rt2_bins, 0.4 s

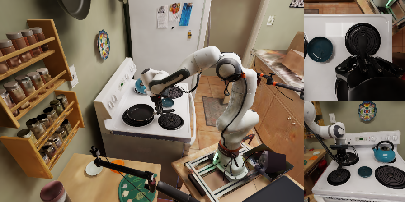R 405 264 68, -18 -29 -94, -83 56 -1, 25. Camera -442 732 847, 74 -34 -58, -41 -91 0

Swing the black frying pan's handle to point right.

0 151 119 129 129 130 168 255
